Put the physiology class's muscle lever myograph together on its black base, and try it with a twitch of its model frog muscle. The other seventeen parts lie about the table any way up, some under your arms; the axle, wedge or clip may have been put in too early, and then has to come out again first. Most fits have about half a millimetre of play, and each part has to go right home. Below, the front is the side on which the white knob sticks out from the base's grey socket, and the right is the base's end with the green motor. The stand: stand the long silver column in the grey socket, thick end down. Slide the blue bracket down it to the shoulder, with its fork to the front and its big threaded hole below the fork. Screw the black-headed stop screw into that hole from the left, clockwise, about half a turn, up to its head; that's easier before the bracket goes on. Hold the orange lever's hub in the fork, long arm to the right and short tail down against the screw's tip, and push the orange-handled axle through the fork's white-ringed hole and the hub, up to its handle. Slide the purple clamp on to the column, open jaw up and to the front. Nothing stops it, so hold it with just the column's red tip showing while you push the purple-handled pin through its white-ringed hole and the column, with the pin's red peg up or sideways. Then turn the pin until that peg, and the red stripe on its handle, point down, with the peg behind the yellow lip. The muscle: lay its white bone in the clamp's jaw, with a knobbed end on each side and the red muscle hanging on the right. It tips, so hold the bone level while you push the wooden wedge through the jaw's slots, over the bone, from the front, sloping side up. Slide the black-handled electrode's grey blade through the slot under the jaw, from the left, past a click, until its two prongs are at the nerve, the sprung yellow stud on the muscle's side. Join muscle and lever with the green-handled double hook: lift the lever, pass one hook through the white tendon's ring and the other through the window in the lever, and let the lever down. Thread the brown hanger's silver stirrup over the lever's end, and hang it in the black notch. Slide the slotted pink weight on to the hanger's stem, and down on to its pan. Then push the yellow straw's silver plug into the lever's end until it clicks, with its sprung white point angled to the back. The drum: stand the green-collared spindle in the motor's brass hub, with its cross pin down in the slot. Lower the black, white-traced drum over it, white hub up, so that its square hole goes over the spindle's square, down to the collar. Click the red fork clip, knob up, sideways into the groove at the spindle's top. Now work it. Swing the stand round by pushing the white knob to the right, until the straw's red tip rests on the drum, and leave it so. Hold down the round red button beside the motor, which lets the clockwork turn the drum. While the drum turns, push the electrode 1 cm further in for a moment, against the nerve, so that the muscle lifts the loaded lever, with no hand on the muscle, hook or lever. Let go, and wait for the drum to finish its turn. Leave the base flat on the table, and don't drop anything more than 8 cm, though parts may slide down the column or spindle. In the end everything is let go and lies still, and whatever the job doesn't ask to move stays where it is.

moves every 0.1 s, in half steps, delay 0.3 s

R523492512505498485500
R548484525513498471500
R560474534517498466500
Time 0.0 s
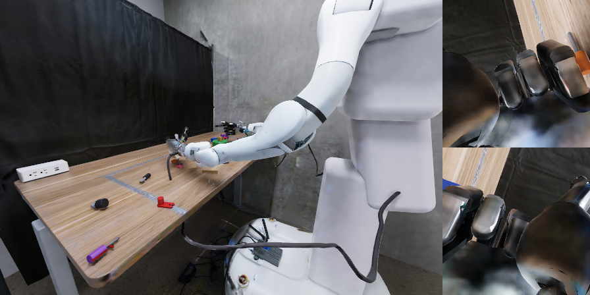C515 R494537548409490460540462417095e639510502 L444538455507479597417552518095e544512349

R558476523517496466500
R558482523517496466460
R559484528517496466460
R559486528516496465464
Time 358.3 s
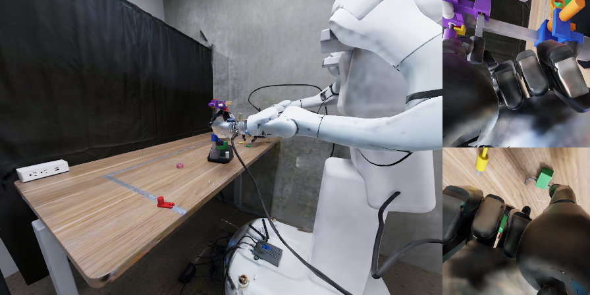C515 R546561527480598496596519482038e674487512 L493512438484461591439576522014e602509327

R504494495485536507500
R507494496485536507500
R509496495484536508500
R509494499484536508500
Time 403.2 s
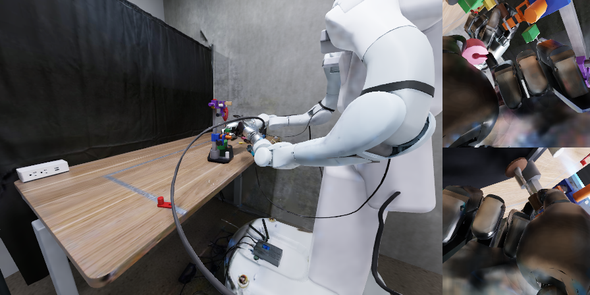C515 R507545473466552421592501461012e647513496 L528541460471551581461417539029e572508321

R496502489
R497500490
R497500490
R496500489501498502491
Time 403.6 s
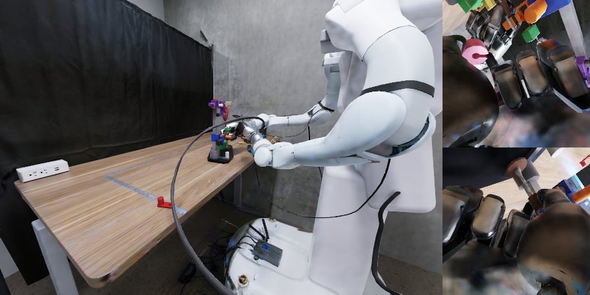C515 R506546471466552421592501461012e646514496 L528541460471551581461417539029e572508321

R496500489
R498500497
hold
hold
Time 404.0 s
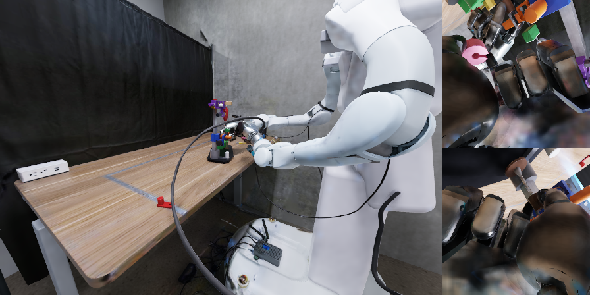C515 R506546469467552421592501462012e646514495 L528541460471551581461417539029e572508321

hold
R500504500
R500508500
R500510500
R500510500
R500506500
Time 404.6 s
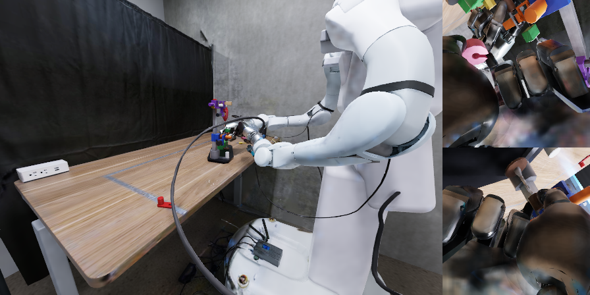C515 R506546469467552421592501462012e645514495 L528541460471551581461417539029e572508321

hold
hold
hold
R499500498500500500522
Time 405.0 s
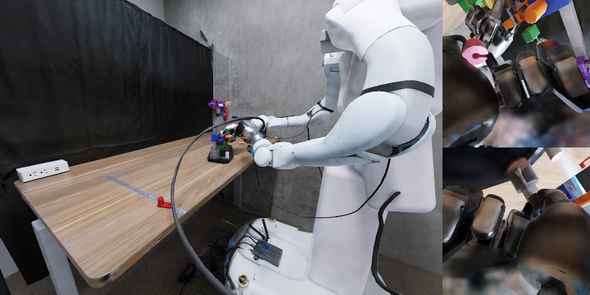C515 R506547469467552421592501462012e645514495 L528541460471551581461417539029e572508321

R499500498500500500522
R500500500500500500516
hold
hold
hold
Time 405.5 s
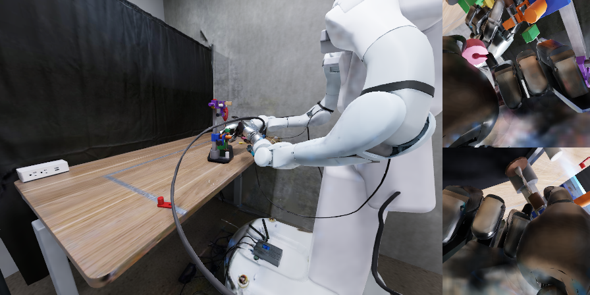C515 R505547469467552421593501462028e645514495 L528541460471551581461417539029e572508321

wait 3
R508502516
R513502529
R514504536
R510504520
R507504515
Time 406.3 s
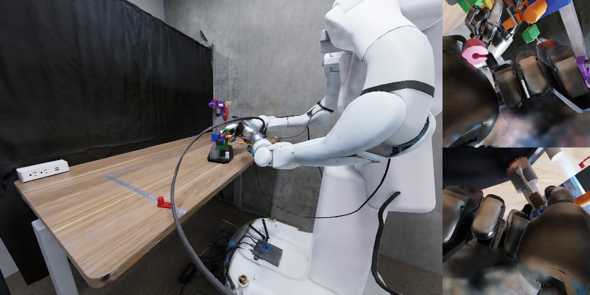C515 R507547471467552421592502462029e645514496 L528541460471551581461417539029e572508321

R508502514
R509502518
R508502516
R507502515
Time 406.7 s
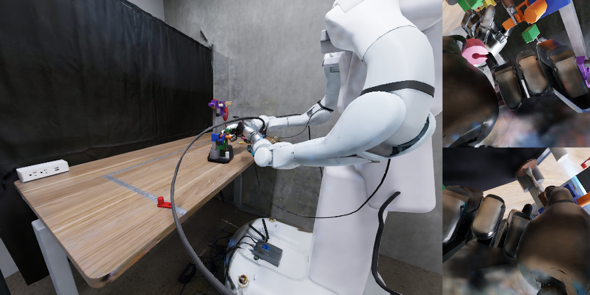C515 R508548475467552421592501462029e646513497 L528541460471551581461417539029e572508321

R507502515
R505500513
R502500508
hold
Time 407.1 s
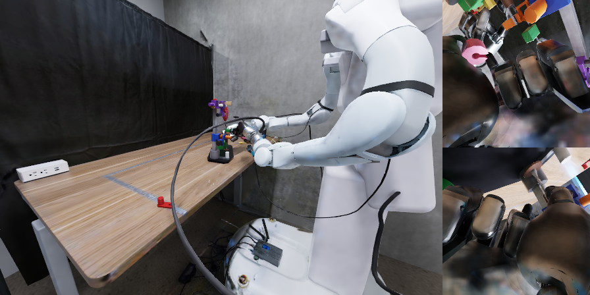C515 R509548478467552421592501462029e647512498 L528541460471551581461417539029e572508321

hold
hold
hold
hold
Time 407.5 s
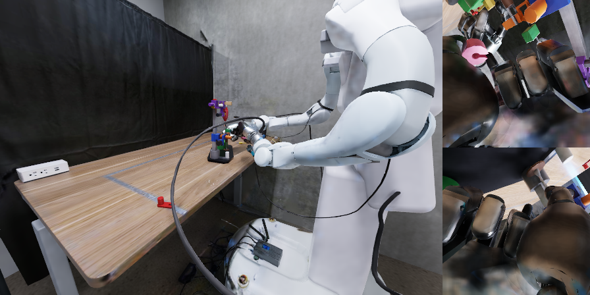C515 R510548479467552421592501462029e647512499 L528541460471551581461417539029e572509321

hold
R504496507489502497500 L508472509509500504490
R508494514478504495500 L515444517519500505490
R509496518475506494500 L522434522522500505490
R511496514475504494500 L523434512520502502490
R512492512474504495500 L525430503518504499490
R513490513474504495500 L526428496517504497490
R507496508485502495500 L517456497509502499490
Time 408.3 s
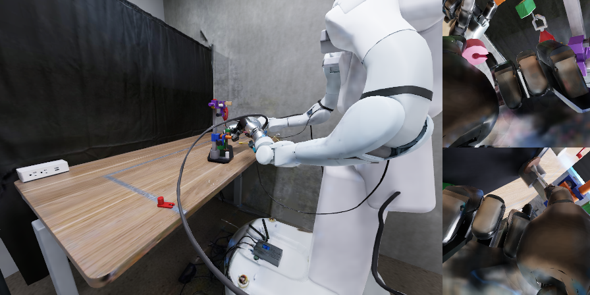C515 R511546482466540414591492460029e647512498 L531530462469539587463411527029e574509322

R509496507485502495518 L514456503508508493490
R512486504476502496518 L515442510509512488490
R516486507474504495510 L516430511509512488490
R517486506473502493500 L504446535505516485490
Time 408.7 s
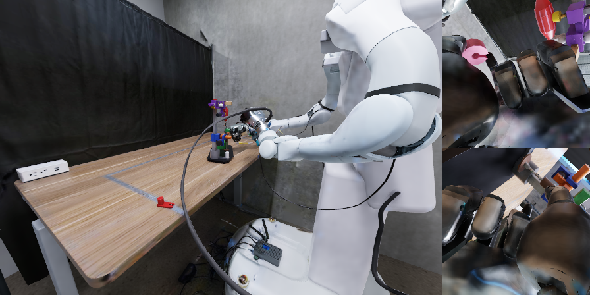C515 R513544484466528410590483461037e648512497 L535519462474533591461410521029e575509321

R520480502470502492500 L493464558500520481490
R516482500475502494500 L488474554501518486490
R521478497473500493500 L498486527501508495490
R526470496465500493500 L501500509
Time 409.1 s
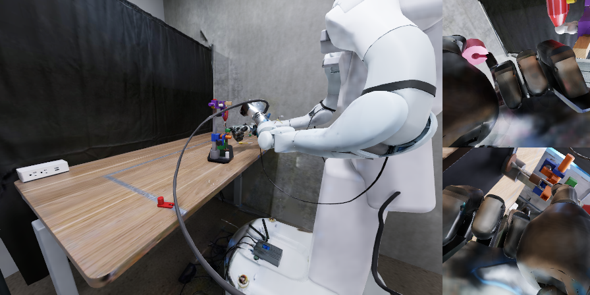C515 R516540485465511407589472464045e650513496 L536509468488532594452415523029e571509322

R530466496461500493500 L502504503e493498500
R533466492461500493500 Le492498498
R533466489462498495500
R532466488462498495500
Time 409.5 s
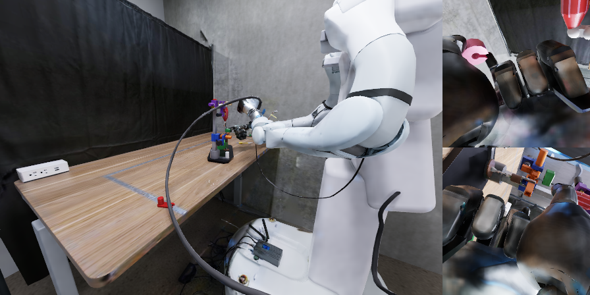C515 R521534485465491407587461471045e654513494 L535507472492532594451416524029e567510325

R532468488460498496500
R533468485460498496500
R533472485460498499500
R534472482461498500500
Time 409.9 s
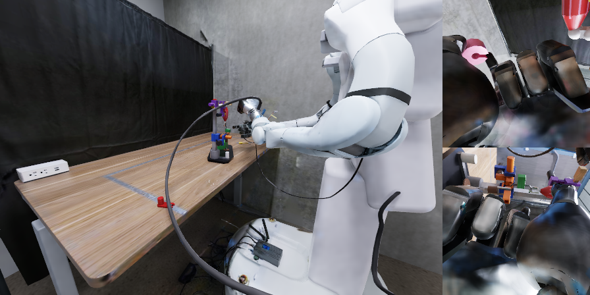C515 R527527483466466412586452485045e659513490 L535507472492532594451416524029e566510325

R532478483460498499500
R530482484461498500500
R529488487461500500500
R528494488459500501500
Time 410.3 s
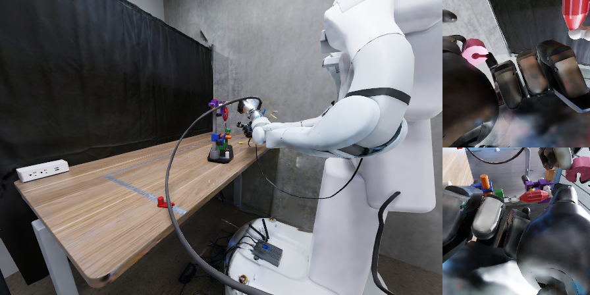C515 R534521480466443425586449500045e664514484 L535507472492532594451416524029e566510325

R526502489460500503500
R520508490463502504500
R512510493477500500500
R504502491486500499500e505500492
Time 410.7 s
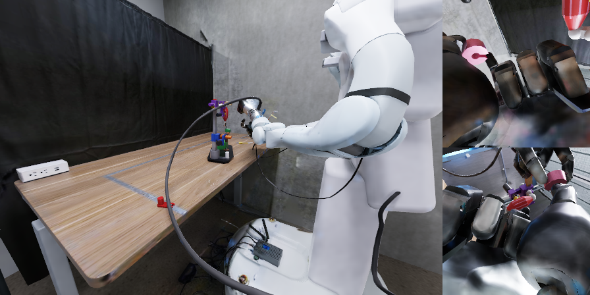C515 R539518479468424444587453514045e667515477 L535507472492532594451416524029e566510325

R499492491489500502500
R498490485488500500500
R497488488487500501500
R500488488487500501500
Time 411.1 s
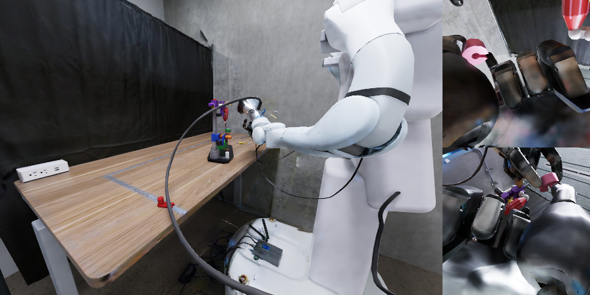C515 R540518478469417454588456519045e667516473 L535507472492532594451416524029e566510325

R499494491494500501500
R500498493
R500500496
hold
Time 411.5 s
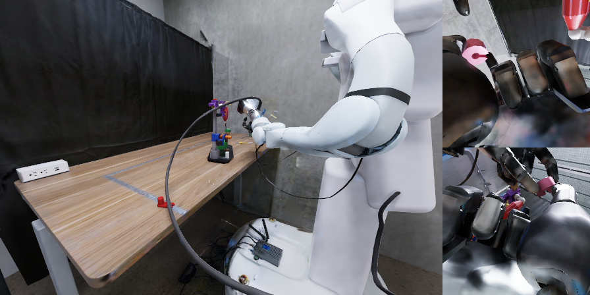C515 R540516477469413461589459521045e667516471 L535507472492532594451416524029e566510325

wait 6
R495488499
R490476495501496497500
R489468490
R490466492
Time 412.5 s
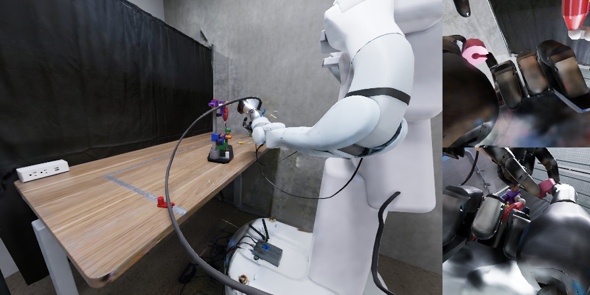C515 R539515476469414460588458522045e668516471 L535507472492532594451416524029e566510325

R491468489
R490468487
R495482491
R501492497
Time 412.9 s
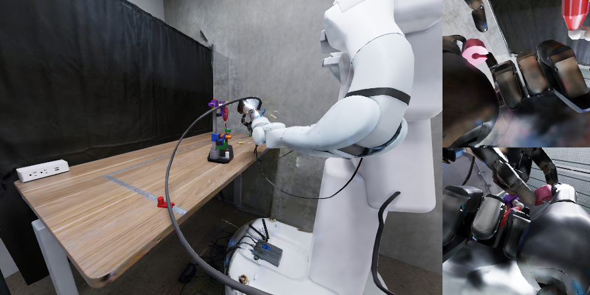C515 R537509474469414460588458523045e669515471 L535507472492532594451416524029e566510325

hold
hold
hold
hold
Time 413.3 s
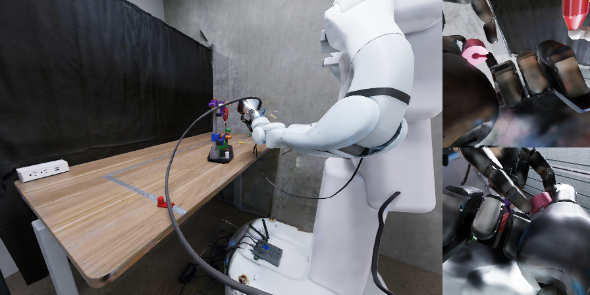C515 R537507473469414460588458523045e669515471 L535507472492532594451416524029e566510325

R498500501500500500460
R498500501500500500460
R500502500500500500474
R500502500500500500474
R500502500500500500474
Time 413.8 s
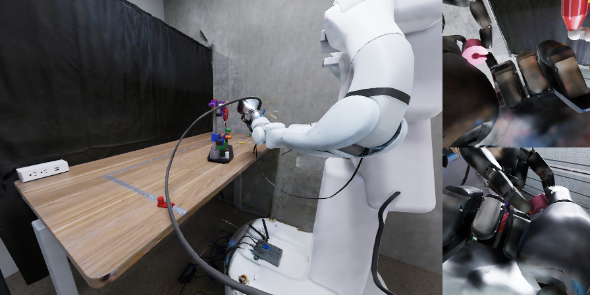C515 R537507473469414460588458523030e669515471 L535508472492532594451416524029e566510325

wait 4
L500498500500502500514
L500500500500502500514
L501500502500500500514
hold
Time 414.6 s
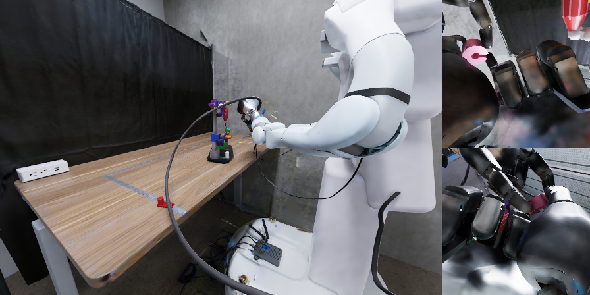C515 R537507473469414460588458523030e669515471 L535508472492532594451416524029e566510325

L502496485
L504492467
L499494475
L498492478
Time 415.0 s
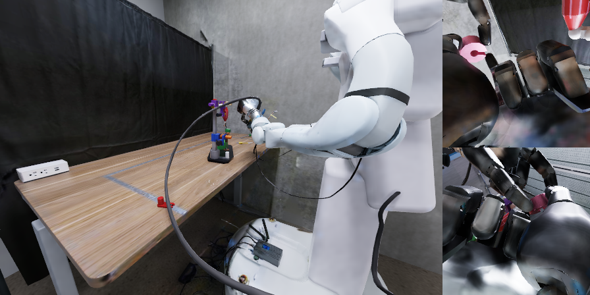C515 R537507473469414460588458523030e669515471 L536507471493532594451416524037e566509324

L500490477
L499492475
L498494485
L497496488
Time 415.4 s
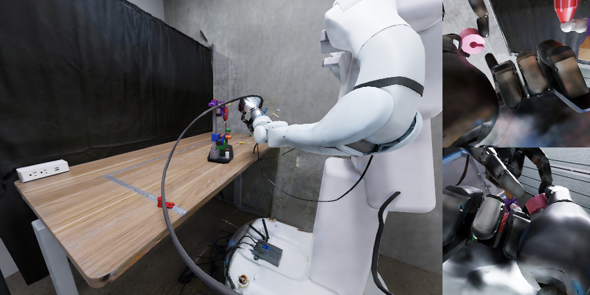C515 R537507473469414460588458523030e669515471 L536506466493532594451416525037e566506320

L499496487
L500496484
L500494484
L498494485
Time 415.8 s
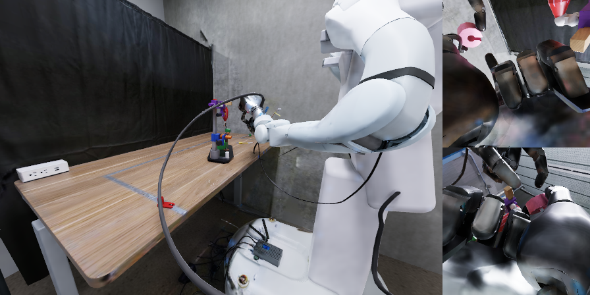C515 R537507473469414460588458523030e669515471 L536505463493532594451416525037e567504316

L497496488
L496498493
L496500498
hold
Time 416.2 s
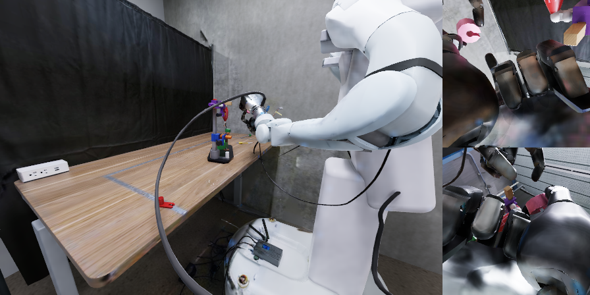C515 R537507473469414460588458523030e669515471 L537504460493532594451416525037e567502315

hold
R487508487514504496490
R476518475528508492490
R476524475535508493490
R480526482535508493490
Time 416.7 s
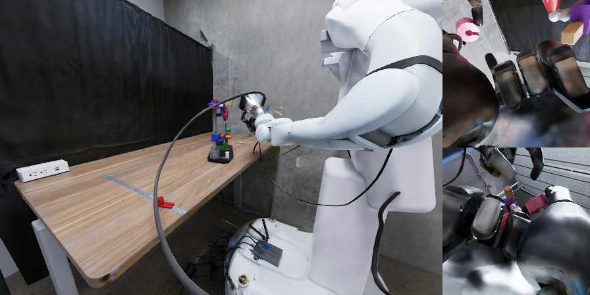C515 R536508472468416457588456520030e669515471 L536504460492532594451416524037e567502314

R481530492535508493490
R485530498535508493490
R487534505537508492490
R489534509537508492490
